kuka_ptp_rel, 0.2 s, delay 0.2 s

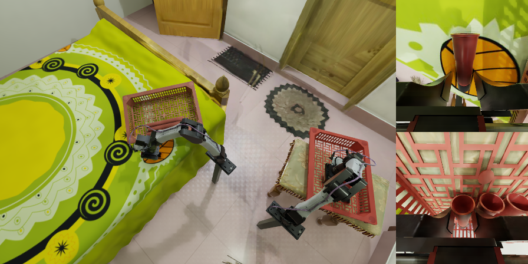R joints -6 119 88 -59 -1 -34, 355 -304 38, 0 1 -100, 48 -88 -1, 39. L joints 132 121 85 -35 -2 -4, -294 577 17, -25 22 -94, 69 72 -1, 56. Camera -429 23 1220, 34 35 -87, 72 -70 0

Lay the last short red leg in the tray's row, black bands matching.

R: PTP_REL {A1 -0.07, A2 -0.01, A3 0.05, A4 0.00, A5 0.00, A6 -0.07}
R: GRIP(0.0)
L: PTP_REL {A1 -0.01, A2 0.11, A3 0.13, A4 0.03, A5 0.00, A6 -0.01}
L: GRIP(55.8)
